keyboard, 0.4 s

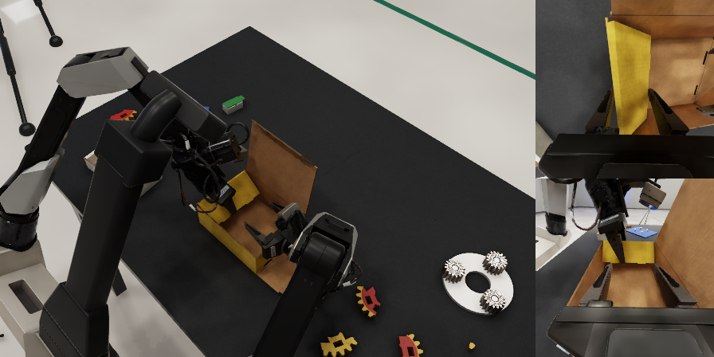R -16 893 658, -69 5 72, 72 -2 69, 70. L -94 923 721, 35 93 11, 64 -15 -76, 54. Camera 964, 0 76 65, 100 0 0

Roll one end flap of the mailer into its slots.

R> f1 s1 x1 L> a4 f13 w10 i3 q2 j3 x54
